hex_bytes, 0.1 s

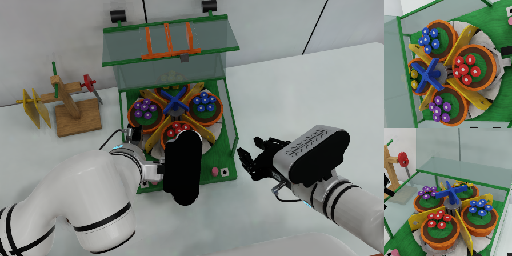R 110 624 251, -44 64 63, 82 1 57, 32. L -99 622 259, -3 84 55, -7 54 -84, 20. Camera 782, 0 90 43, 100 0 0

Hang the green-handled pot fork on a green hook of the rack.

82E8098067FD8167E17D183182E8057E98027149CA
